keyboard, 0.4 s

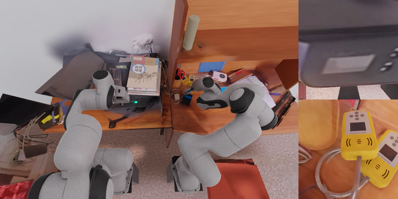R 318 1068 715, -12 88 46, 85 -15 50, 57. L -231 847 454, 0 100 0, 100 0 1, 78. Camera 1153, -2 87 49, 100 2 0

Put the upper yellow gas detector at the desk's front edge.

R> a13 f13 w41 i1 z17
